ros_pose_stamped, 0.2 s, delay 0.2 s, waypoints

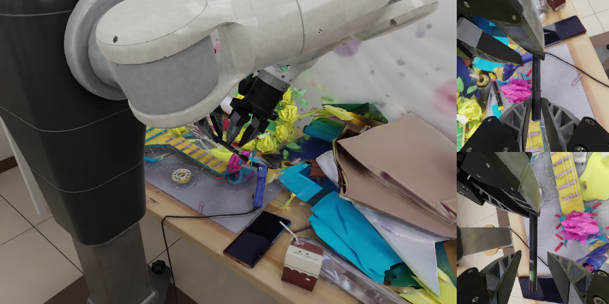R 310 -65 160, -43 29 -85, 85 -20 -49, 35. L 314 8 149, 6 -44 -90, -96 23 -17, 12. Camera -249 -491 579, 65 53 -54, 63 -78 0
right_pose: {position: {x: 0.3097, y: -0.0655, z: 0.1601}, orientation: {x: -0.770, y: -0.578, z: 0.086, w: 0.255}}
right_gripper: {position: 0.0351}
left_pose: {position: {x: 0.3145, y: 0.0075, z: 0.1492}, orientation: {x: 0.588, y: -0.777, z: 0.196, w: 0.111}}
left_gripper: {position: 0.0121}

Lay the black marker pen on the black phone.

right_pose: {position: {x: 0.3027, y: -0.0615, z: 0.1491}, orientation: {x: -0.769, y: -0.577, z: 0.091, w: 0.260}}
right_gripper: {position: 0.0000}
left_pose: {position: {x: 0.3141, y: 0.0075, z: 0.1491}, orientation: {x: 0.588, y: -0.777, z: 0.195, w: 0.111}}
left_gripper: {position: 0.0000}
